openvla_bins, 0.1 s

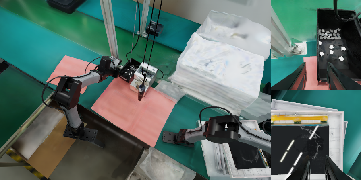R 654 335 705, 40 41 82, 5 88 -47, 25. L -121 -150 1068, 48 -24 85, 81 50 -31, 34. Camera 974, 2 -46 -89

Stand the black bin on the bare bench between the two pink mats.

127 127 128 128 126 129 66 128 128 128 128 128 128 90
